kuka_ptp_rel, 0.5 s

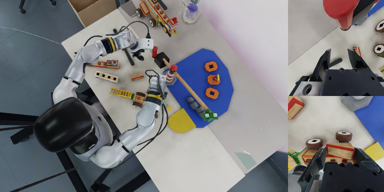R joints -98 -15 82 57 88 87 8, 318 -49 69, -1 -2 -100, 58 -82 1, 63. L joints -95 44 -92 50 -67 49 -46, 402 153 99, 28 -29 -91, -65 -76 4, 43. Camera 177 -135 900, 11 15 -98, 78 -63 0

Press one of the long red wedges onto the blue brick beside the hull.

R: PTP_REL {A1 1.36, A2 -0.51, A3 -1.92, A4 -0.99, A5 2.36, A6 0.02, A7 -4.69}
R: GRIP(29.9)
L: GRIP(43.8)
